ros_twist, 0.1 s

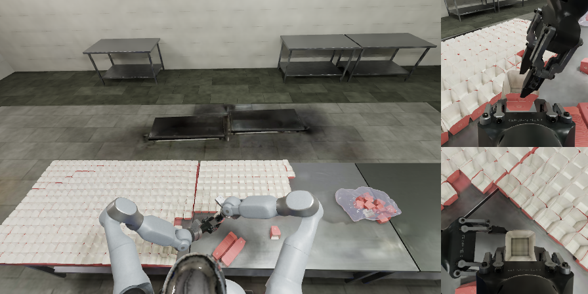R 469 -22 159, 24 24 -94, 71 -71 0, 51. L 460 -8 127, 58 -58 -57, -70 -71 0, 51. Camera -47 -65 1322, 70 3 -72, 2 -100 -2

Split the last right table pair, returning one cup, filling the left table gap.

right_twist: {linear: {x: -0.002, y: -0.016, z: 0.056}, angular: {x: -0.04, y: 0.01, z: -0.01}}
right_gripper: {position: 0.049}
left_twist: {linear: {x: 0.002, y: 0.002, z: -0.046}, angular: {x: 0.00, y: 0.00, z: 0.00}}
left_gripper: {position: 0.048}
